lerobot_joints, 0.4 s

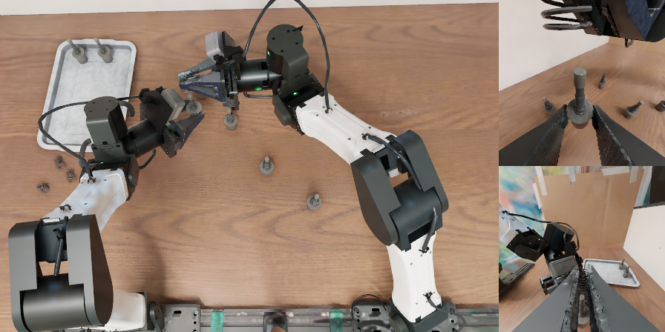R joints 30 126 90 38 -66 2, 405 152 258, -8 100 1, 100 8 0, 14. L joints 5 94 42 23 52 24, 399 158 152, 61 -73 -31, -77 -64 -1, 26. Camera 24 24 895, 33 3 -94, -1 -100 -3
{"right_j1.pos": 29.8, "right_j2.pos": 125.9, "right_j3.pos": 89.9, "right_j4.pos": 37.9, "right_j5.pos": -65.7, "right_j6.pos": 2.3, "right_grip.pos": 15, "left_j1.pos": 5.5, "left_j2.pos": 94.1, "left_j3.pos": 41.7, "left_j4.pos": 22.6, "left_j5.pos": 52.2, "left_j6.pos": 24.1, "left_grip.pos": 27}

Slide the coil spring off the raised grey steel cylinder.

{"right_j1.pos": 29.1, "right_j2.pos": 125.7, "right_j3.pos": 86.5, "right_j4.pos": 44.1, "right_j5.pos": -65.7, "right_j6.pos": 11.6, "right_grip.pos": 9, "left_j1.pos": 11.4, "left_j2.pos": 94.4, "left_j3.pos": 41.3, "left_j4.pos": 22.9, "left_j5.pos": 53.6, "left_j6.pos": 24.6, "left_grip.pos": 16}
